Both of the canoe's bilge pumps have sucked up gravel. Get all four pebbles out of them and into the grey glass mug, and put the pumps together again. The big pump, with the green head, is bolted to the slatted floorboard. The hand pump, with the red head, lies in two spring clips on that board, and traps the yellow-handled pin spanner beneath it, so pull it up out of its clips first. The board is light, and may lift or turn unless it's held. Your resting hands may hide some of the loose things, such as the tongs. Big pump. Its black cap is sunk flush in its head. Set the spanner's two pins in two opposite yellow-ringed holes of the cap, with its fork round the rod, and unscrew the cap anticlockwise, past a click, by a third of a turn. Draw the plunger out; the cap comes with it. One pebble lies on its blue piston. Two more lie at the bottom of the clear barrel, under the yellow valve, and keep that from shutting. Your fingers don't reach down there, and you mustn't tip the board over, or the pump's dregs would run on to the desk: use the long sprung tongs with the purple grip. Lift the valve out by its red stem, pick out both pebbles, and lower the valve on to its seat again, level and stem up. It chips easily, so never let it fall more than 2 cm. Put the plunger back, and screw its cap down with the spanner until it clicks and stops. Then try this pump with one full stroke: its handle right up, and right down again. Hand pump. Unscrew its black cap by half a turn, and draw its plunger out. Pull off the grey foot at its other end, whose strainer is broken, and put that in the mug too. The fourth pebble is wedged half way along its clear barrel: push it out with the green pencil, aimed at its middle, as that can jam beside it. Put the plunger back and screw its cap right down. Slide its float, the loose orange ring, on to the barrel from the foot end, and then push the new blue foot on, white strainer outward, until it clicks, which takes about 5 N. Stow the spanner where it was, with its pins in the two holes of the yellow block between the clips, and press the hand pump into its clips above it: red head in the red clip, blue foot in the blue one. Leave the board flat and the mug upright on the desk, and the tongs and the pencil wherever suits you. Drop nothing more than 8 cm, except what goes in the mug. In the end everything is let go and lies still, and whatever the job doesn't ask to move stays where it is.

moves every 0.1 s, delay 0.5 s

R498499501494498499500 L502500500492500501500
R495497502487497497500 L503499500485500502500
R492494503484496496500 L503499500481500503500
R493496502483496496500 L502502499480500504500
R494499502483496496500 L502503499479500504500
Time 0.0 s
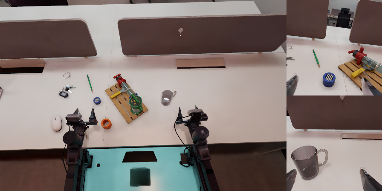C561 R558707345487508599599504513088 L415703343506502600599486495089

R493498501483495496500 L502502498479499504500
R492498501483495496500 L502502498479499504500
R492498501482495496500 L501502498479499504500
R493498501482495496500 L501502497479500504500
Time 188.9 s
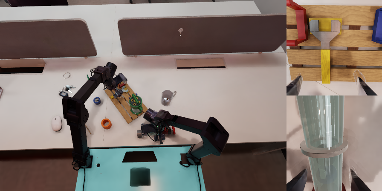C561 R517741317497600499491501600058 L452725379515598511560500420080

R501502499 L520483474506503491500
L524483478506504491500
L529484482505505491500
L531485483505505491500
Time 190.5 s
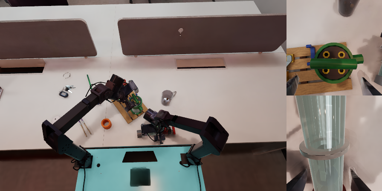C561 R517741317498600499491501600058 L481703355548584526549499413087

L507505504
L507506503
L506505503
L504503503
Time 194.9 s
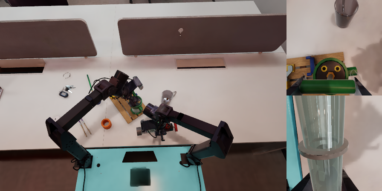C561 R517724317498600499489501599035 L487697357551582526548498412066

L500498501
L500498501
R505487505499502501490 L500503501
R509473509499504502490 L501509501
R511470510499504502490 L501512501
R518480514498505502490 L501515501
R523488519496507503490 L501517501
R526489524497509504490 L501517501
R524489525498508505490 L501517501
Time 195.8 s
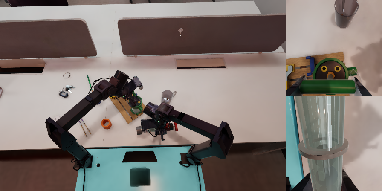C561 R518719319496600499493501600035 L487697357552581527548498412066

R523491524498507506490 L501517501
R523492524498506506490 L501518501
R523493525499506506490 L501513501
R523494526500505507490 L501508501
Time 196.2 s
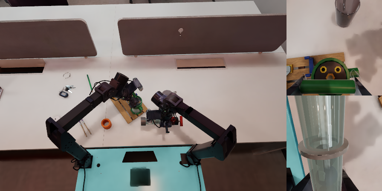C561 R525713326493600497502503600035 L487701357552581527548498412066

R522494525500505507490 L501506501
R521498525501504507490 L501506501
R522501526501504507490 L501505501
R522503527502503508490 L501504501
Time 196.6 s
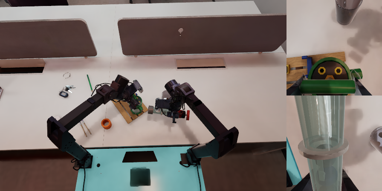C561 R534708336486599498515504599035 L487705357552581527548498413066

R520509528503502508490 L501503501500500500523
R519515527504500508490 L501503501500500500523
R518517527505500508490 L500503500500500501519
R515522524505499508490 L501490498498502500500
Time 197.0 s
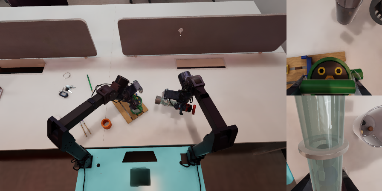C561 R544707346479598500523505597035 L487706357552581527548498413066

R513528521505499507490 L504476498497504499500
R510529518504498506490 L506470498497505498500
R504516512503498504490 L516487499495510494482
R498505506502499504490 L526505502494515491482
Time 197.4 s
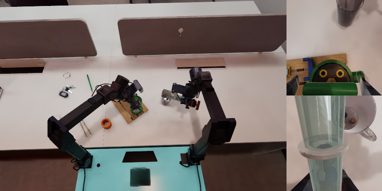C561 R553711356472596504527504596035 L487706358552580529548500412086

R496500502502499503490 L532512505495518488490
R496500501501499503490 L534508506498519486500
R497500501 L534505507499519484500
R497500501 L534505507499519484500
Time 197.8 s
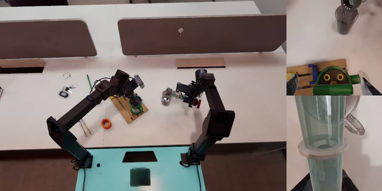C561 R559720363467594507528502596035 L490696360556578528544500410084

R497500500 L533506506500519485500
R496499501 L532505505500519484500
R496499501 L531504505500518484500
R497500500 L531504505500518484500
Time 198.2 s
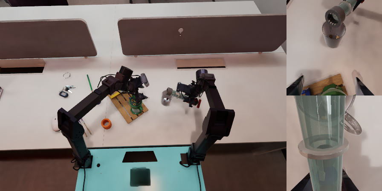C561 R559721364467594508527501596035 L502699364571569513524493403070

R497500500 L531504504500518484500
R497500501 L530505502500518484500
R496499501 L519503499499513490500
R496499501 L516503495498508494500
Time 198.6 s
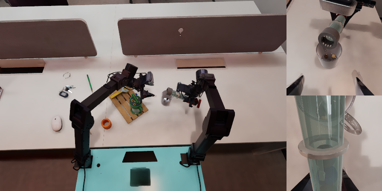C561 R559721364467594508527501596035 L514702369584555497501493400070

R497500501 L516502492498505496500
R497500501 L518504490497505496500
R497499501 L513504492496504498500
R497499500 L508502494496502499500
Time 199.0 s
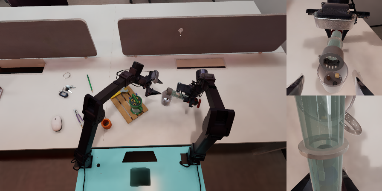C561 R559721364467594508527501596035 L527705373591538481480500402070

R496500500 L507502493496502500500
R496500501 L508502492496502500500
R497500501 L507504492496501500500
R497499501 L506504494497501500500
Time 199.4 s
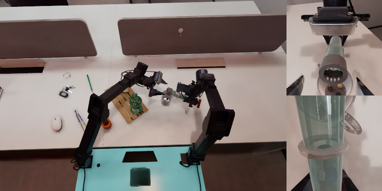C561 R559721364467594508527501596035 L532706373591535478476502403070

R497499500 L506504495497501501500
R496500500 L506504495497501501500
R496500501 L503504495496500501500
R497500501 L500503496496500501500
